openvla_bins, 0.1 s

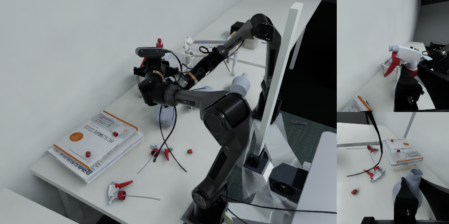R -17 -42 1174, -76 65 -1, -56 -65 52, 33. L -35 -170 999, 4 -54 84, 100 2 -3, 30. Camera 834, 0 -79 -62

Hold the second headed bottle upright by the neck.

128 128 129 118 117 120 0 128 128 128 128 128 128 61
